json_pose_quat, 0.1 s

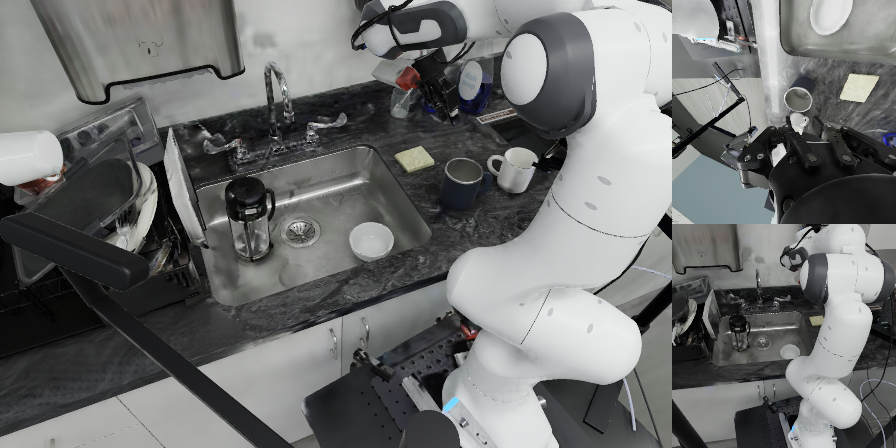R 460 -223 387, -40 -31 -86, 92 -14 -38, 43. Camera -153 403 997, 57 -32 -75, -49 -87 0
{"arm": {"position": [0.460, -0.223, 0.387], "rotation": [0.024, -0.710, -0.654, 0.261], "gripper": 0.043}}

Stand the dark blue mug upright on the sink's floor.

{"arm": {"position": [0.454, -0.223, 0.345], "rotation": [-0.044, -0.677, -0.711, 0.187], "gripper": 0.042}}
